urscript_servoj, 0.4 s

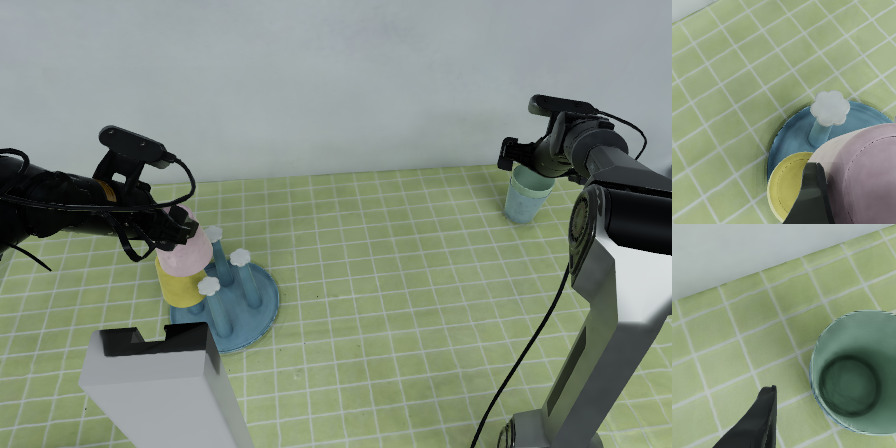R joints -20 106 -76 0 27 1, 458 -468 153, 57 -23 -79, -38 -93 0, 99. L joints -29 75 -63 0 43 2, 314 118 245, 53 -32 -79, -53 -85 -1, 58. Camera -130 -55 727, 65 -7 -76, -10 -100 0
servoj([-0.3431, 1.8472, -1.3299, 0.0040, 0.4629, 0.0216]) # right
rq_move(3) # right
servoj([-0.5113, 1.3057, -1.1081, -0.0069, 0.7525, 0.0333]) # left
rq_move(107) # left

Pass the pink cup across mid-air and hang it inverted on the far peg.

servoj([-0.3459, 1.8798, -1.3383, 0.0016, 0.4398, 0.0276]) # right
rq_move(1) # right
servoj([-0.5106, 1.3349, -1.1309, -0.0051, 0.7439, 0.0286]) # left
rq_move(140) # left
